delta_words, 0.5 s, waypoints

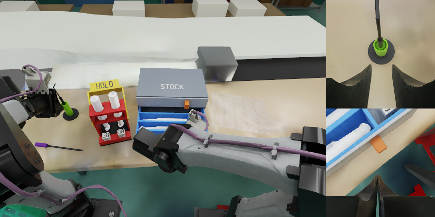R 78 548 251, 38 72 58, 82 4 -58, 0. L -403 520 427, 3 56 83, 100 1 -4, 31. Camera 628, 2 77 64, 100 -2 0

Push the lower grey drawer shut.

R left 5 down 18 away 17 tipaway 9 ccw 7 tipright 7 L away 1 tipaway 0 open 1
